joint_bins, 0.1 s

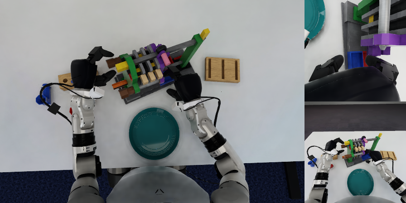R joints -15 -28 36 1 -35 16 -16, 350 -50 55, 36 58 -73, 77 26 58, 46, tips -14 53 126, -16 109 124, -48 41 56. L joints -17 14 5 10 36 -9 0, 389 130 138, 49 -68 -54, 74 0 67, 42, tips 11 51 125, 12 102 132, 47 35 55. Camera 155 15 692, 20 -1 -98, -3 -100 1

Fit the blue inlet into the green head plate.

127 126 127 129 128 128 129 137 128 128 128 128 128 128 128 128 128 130 129 130 124 127 128 125 131 128 128 128 128 128 128 128 128 128
